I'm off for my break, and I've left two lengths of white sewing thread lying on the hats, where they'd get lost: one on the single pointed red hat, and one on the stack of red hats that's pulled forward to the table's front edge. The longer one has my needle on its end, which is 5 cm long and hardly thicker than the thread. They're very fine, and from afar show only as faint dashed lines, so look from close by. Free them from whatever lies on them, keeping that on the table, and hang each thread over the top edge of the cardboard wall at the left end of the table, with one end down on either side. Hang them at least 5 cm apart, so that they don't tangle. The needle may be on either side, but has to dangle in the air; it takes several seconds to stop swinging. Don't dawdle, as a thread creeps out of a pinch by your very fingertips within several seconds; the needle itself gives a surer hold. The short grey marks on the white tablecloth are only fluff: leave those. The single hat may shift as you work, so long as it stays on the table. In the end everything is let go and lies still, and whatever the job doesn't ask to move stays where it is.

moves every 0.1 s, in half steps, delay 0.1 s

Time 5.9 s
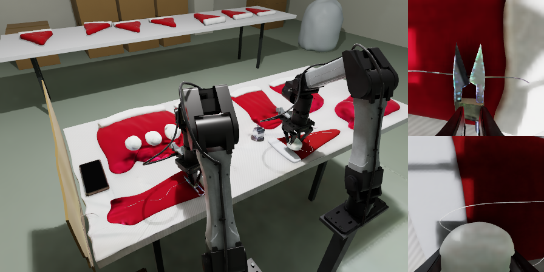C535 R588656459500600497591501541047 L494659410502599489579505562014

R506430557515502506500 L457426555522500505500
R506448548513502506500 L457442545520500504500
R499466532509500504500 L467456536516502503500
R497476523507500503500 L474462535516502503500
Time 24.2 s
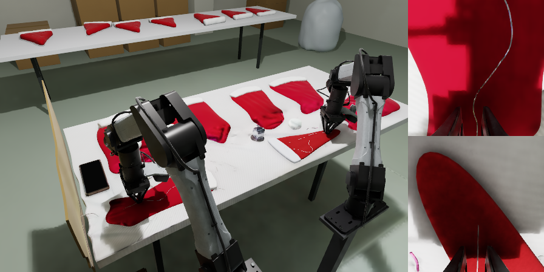C535 R631662487498600497501497400018 L451661393501600498546498411018

R499512491496500500482 L507518494495502496482
R499512491496500500482 L507518494495502496482
R499510491 L504516495
R499508493 L504512495
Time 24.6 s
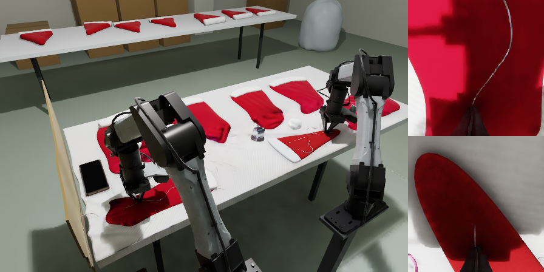C535 R631662486498600497501497400000 L451662392501600497546496411000

R499508491 L503506497
R499508491 L503504499
R500498496501500498500 L500494500502502501500
R501486498503500499500 L499482502505500504500
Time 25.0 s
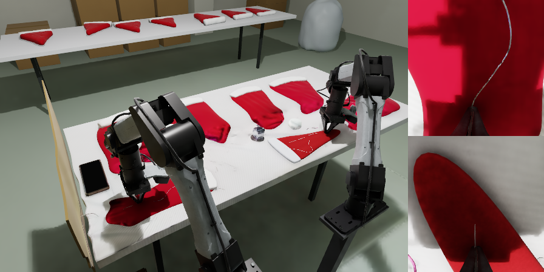C535 R631662486498600497501497400000 L452662392502600496545496411000

R501458503510500498500 L495456507511500509500
R502432512519500495500 L491430511515500515500
R498410514522490494500 L487404516520500519500
R493392521524482495500 L485392515524500521500
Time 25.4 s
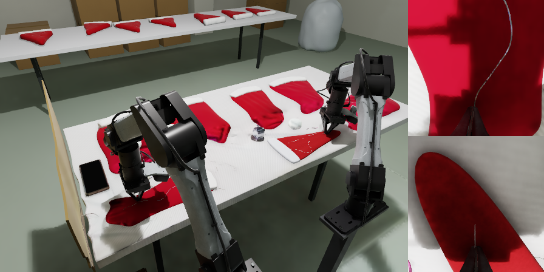C535 R631662485498600497501497400000 L451659393499600499545500411000

R479384524522460494500 L484376517516496513500
R466382523519442495500 L481362518509490508500
R457380529519428495500 L470340524509486508500
R448378530519420495500 L464332524510482507500
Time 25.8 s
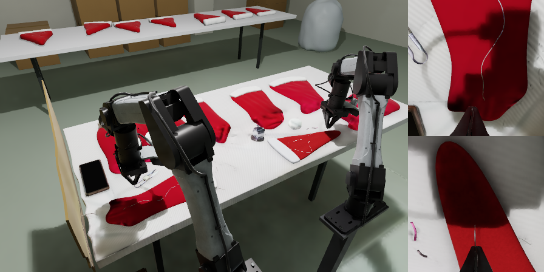C535 R629653484498600498518498402000 L450641394497600502545504411000

R448378530519418495500 L448338515519480517500
R450380526519418495500 L437356506528478527500
R457390525521428496500 L439374491530478530500
R462404523519438497500 L444378483530480530500
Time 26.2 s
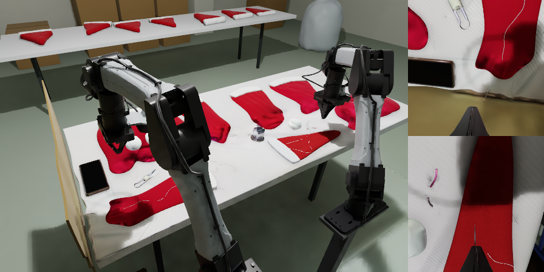C535 R622642486499600497554498416000 L441615397487598512551517416000

R471418518519454497500 L457384479527484529500
R477430518519466497500 L465386481527486529500
R481444514514478497500 L478408484521490522500
R486446513516486498500 L487428486516492518500
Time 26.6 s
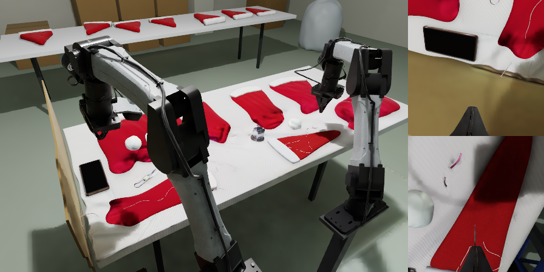C535 R619637486499600498570500429000 L433602395475594521554532422000

R487450514516490498500 L493448491512494512500
R488454512513492499500 L499458491511494511500
R488454512513494499500 L501460494509496508500
R488454512514496497500 L503462493509496508500
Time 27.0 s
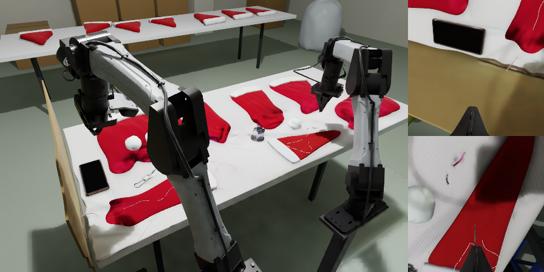C535 R618635487499600499573500431000 L432599395472593523554535424000

R490462509512496498500 L503462493508496508500
R494468504509498499500 L503464493508496508500
R501474503509500499500 L503468493508496508500
R502482501 L502476494505496504500
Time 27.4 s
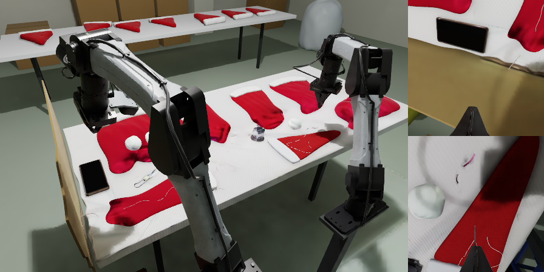C535 R617632488499600503574503433000 L432597394470592525554538425000

R503494499 L501490498
R503504499
R503508499 L500508500
R503508499 L500508500
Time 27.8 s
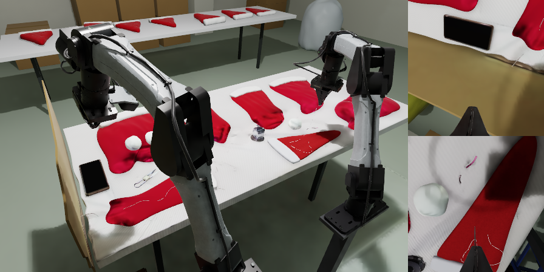C535 R617629488499600506574504433000 L432594394468591527554541427000

R501508498 L500508500
R501508498 L500508500
R501508498 L498508499
R501506498 L498508499
R501506498 L498506499
R501506498 L499506502
R501506498 L497506501
R501506498 L497506501
R501506498 L497506501
R501506498 L497504501
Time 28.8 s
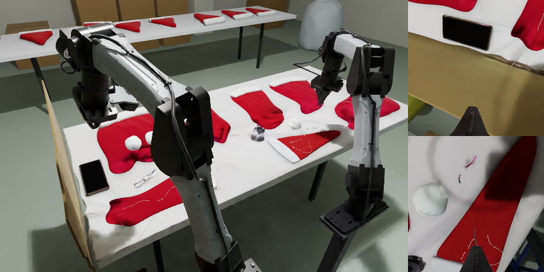C535 R617630488499600505574504433000 L432594394468591527555541427000

L497504501
hold
hold
hold
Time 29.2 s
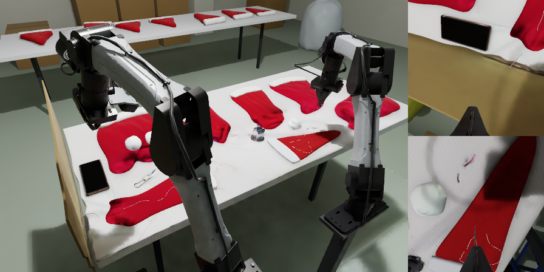C535 R617630488499600505574504433000 L432595394469591526555540426000

hold
R491500496500494500500 L504508502500502500514
R482500492498486499500 L508520501496504498506
R454496480499468497500 L523556501491508492500
R427490471501452498500 L538586499485512485500
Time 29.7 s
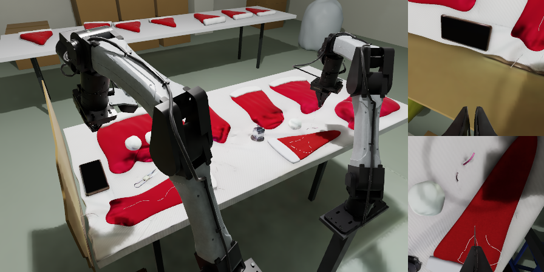C535 R616632487499600503576503435000 L431597394469592525555539426005

R404482461503436499500 L555614498478518480508
R394470457504426500500 L569626501476522479508
R393468456506422501500 L575634504476526479510
R391474454504418500500 L574636501475526478506
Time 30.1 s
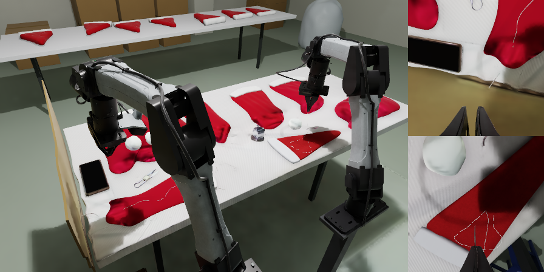C535 R601632480500600501592501462000 L438618394483597515554522419012

R392478452504418500500 L562628498479522482505
R392480452503418499500 L550628500485516485500
R395484451502418501500 L539622495488512488500
R398488448502420501500 L536610492491508492500
